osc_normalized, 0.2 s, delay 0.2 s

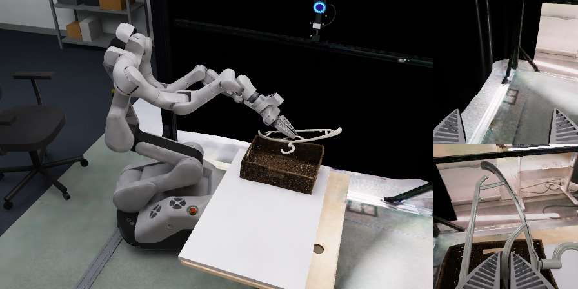R 634 -290 257, 74 -32 -59, -43 -90 -6, 10. L 520 224 127, 86 0 -52, 0 -100 0, 118. Base. Camera 303 -1860 1272, -1 83 -56, 100 1 0

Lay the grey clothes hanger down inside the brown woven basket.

[0.054, 0.069, -0.078, -0.010, 0.001, 0.056, 1.00, 0.000, 0.000, 0.000, 0.000, 0.000, 0.000, -0.97, 0.000, 0.000, 0.000]
